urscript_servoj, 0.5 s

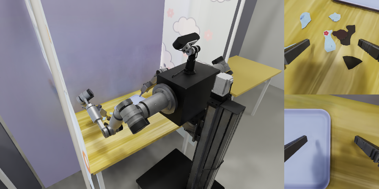R joints 130 -114 -78 -76 -21 83 -12, 545 -166 55, 50 8 -86, 14 -99 -1, 92. L joints -120 -91 92 -83 -32 98 56, 528 269 45, 18 -52 -84, -93 -37 3, 92. Camera -445 691 940, 63 -53 -56, -65 -76 0
servoj([2.2705, -1.9914, -1.3687, -1.3241, -0.3704, 1.4443, -0.2079]) # right
rq_move(0) # right
servoj([-2.1015, -1.5796, 1.6098, -1.4549, -0.5548, 1.7182, 0.9747]) # left
rq_move(0) # left

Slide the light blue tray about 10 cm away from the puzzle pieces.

servoj([-2.1138, -1.5881, 1.5902, -1.4009, -0.5797, 1.6752, 1.0616]) # left
